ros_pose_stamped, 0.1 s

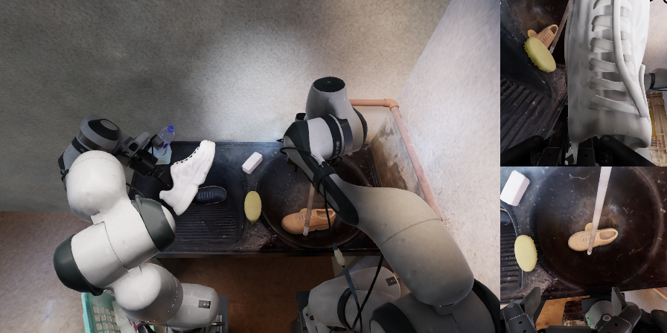R 360 -173 306, -2 -4 -100, -15 -99 5, 89. L 349 253 246, -43 -75 -50, -49 -27 83, 13. Camera -132 36 1102, 55 -2 -84, -5 -100 -1
right_pose: {position: {x: 0.3605, y: -0.1728, z: 0.3061}, orientation: {x: 0.997, y: -0.073, z: -0.010, w: 0.022}}
right_gripper: {position: 0.0892}
left_pose: {position: {x: 0.3493, y: 0.2529, z: 0.2460}, orientation: {x: 0.795, y: -0.342, z: -0.054, w: 0.498}}
left_gripper: {position: 0.0135}

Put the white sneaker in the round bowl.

right_pose: {position: {x: 0.3499, y: -0.1769, z: 0.2900}, orientation: {x: 0.998, y: -0.047, z: -0.033, w: 0.000}}
left_pose: {position: {x: 0.3492, y: 0.2530, z: 0.2459}, orientation: {x: 0.795, y: -0.343, z: -0.053, w: 0.497}}
left_gripper: {position: 0.0000}
